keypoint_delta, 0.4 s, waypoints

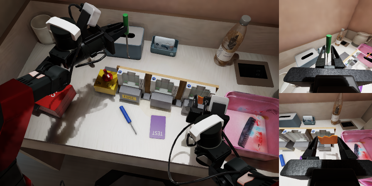R 201 540 287, 22 29 93, 97 2 -24, 56. L -47 414 462, 75 5 66, 66 -6 -75, 14. Camera 692, 0 86 51, 100 0 0

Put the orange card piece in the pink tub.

R604478484563549466482547477 L444502544411520578418518544
